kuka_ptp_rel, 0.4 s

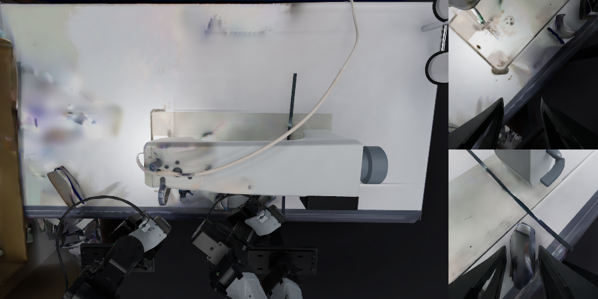R joints 53 79 30 -48 39 99, 178 -171 40, 45 -45 -77, -70 -72 1, 48. L joints -36 52 39 -56 3 9, 153 107 112, 25 -26 -93, -72 -70 0, 55. Camera 480 -88 857, -19 2 -98, 0 -100 -2

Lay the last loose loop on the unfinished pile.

R: PTP_REL {A1 -1.10, A2 -6.46, A3 4.24, A4 -9.62, A5 -0.83, A6 -1.95}
R: GRIP(49.1)
L: GRIP(56.2)
